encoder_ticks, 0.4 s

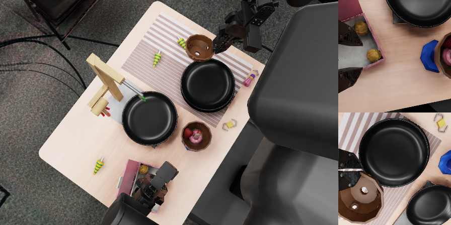R joints 37 -67 3 -115 32 -9 39, 266 -280 162, 21 36 -91, 82 44 36, 5. L joints -41 69 -101 -125 4 40 -24, 173 210 91, -3 -26 -96, -99 12 0, 41. Camera 162 154 1058, 12 -17 -98, -83 -56 0
2466,1290,2086,738,2407,1944,2492,5,1583,2828,904,626,2090,2500,1779,41

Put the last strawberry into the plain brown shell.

2466,1290,2086,738,2407,1944,2492,0,1710,2917,1012,721,2277,2396,1929,42
